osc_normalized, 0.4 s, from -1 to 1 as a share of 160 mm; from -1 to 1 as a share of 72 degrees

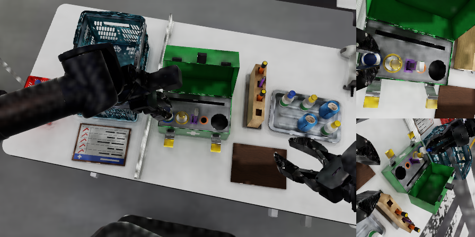R 345 -232 222, 51 60 -62, 76 -65 0, 44. L 446 82 114, 9 -41 -91, -98 -21 0, 20. Camera 149 3 913, 33 5 -94, 15 -99 0

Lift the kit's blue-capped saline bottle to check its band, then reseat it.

[0.000, 0.000, 0.000, 0.000, 0.000, 0.000, 0.10, 0.001, -0.004, -0.068, 0.000, 0.000, 0.000, 0.83]
